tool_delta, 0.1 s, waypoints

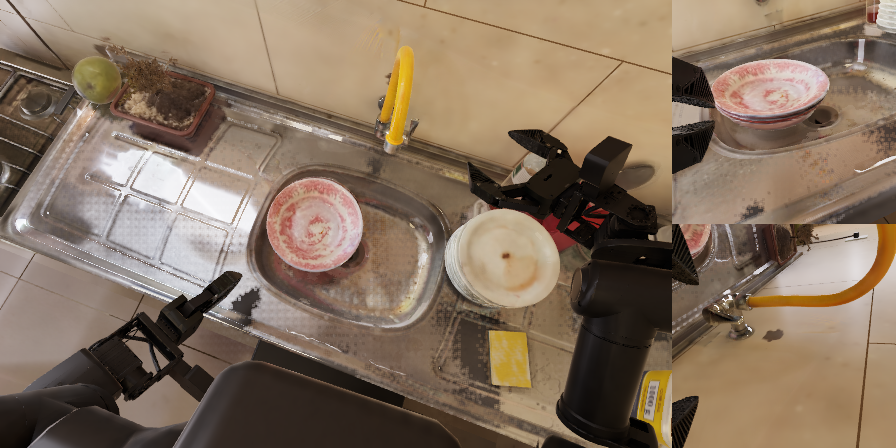R 254 566 329, -56 34 76, 80 -3 60, 95. L -206 743 122, 50 58 64, -47 80 -36, 13. Camera 822, 0 95 31, 100 0 0

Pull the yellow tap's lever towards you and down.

R500472552509495499500 L499499500500500500501
